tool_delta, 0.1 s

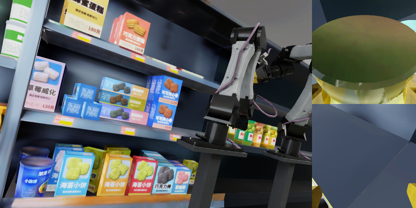R 428 -245 959, -86 44 25, 29 2 96, 94. L 379 3 938, 12 29 95, 99 0 -12, 62. Camera 91, 0 -1 100, 97 -23 0

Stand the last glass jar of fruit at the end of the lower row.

R500500500500500500501 L496500499500498501483
